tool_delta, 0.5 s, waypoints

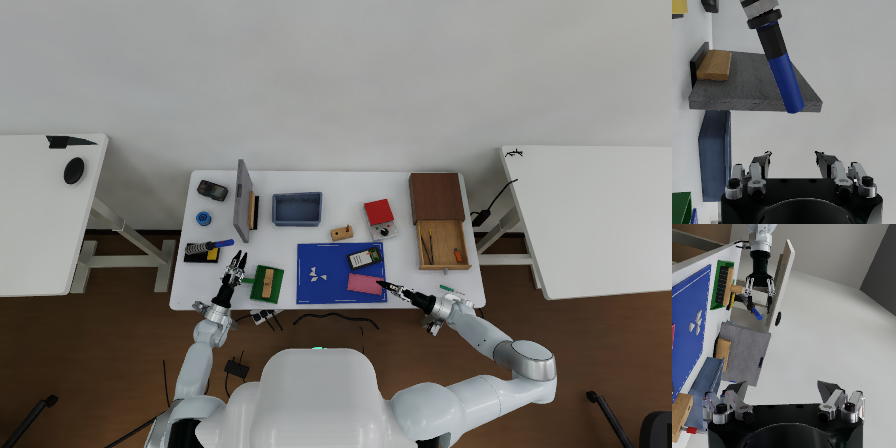R 165 1205 320, -91 -11 39, 1 -97 -26, 82. L -313 1243 429, 36 -23 90, -14 -97 -19, 49. Camera 1375, 1 91 40, 100 -2 0

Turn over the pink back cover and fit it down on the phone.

R500500500500500500501 L413496531488453542501
